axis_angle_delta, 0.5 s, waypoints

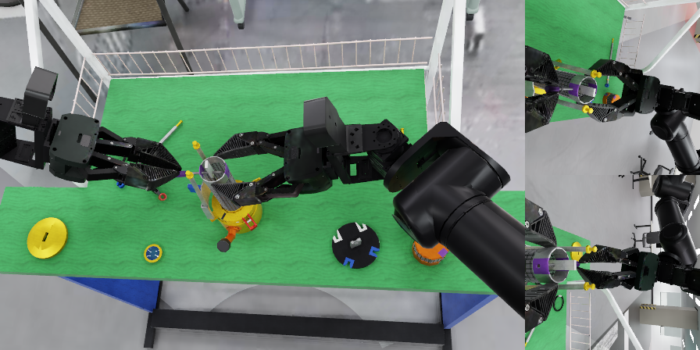R 441 10 204, -5 98 -21, 100 6 0, 43. L 437 74 212, -2 -88 -48, -98 -8 19, 8. Camera 160 -200 874, 38 19 -91, 10 -98 -16

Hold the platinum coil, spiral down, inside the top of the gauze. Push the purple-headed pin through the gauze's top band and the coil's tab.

right position: 0.0 -0.1 0.1; rotation: -0.31 0.74 0.59 0.1; gripper: 0.0
left position: -0.1 -0.8 0.0; rotation: -0.81 -0.11 0.58 0.4; gripper: 0.0
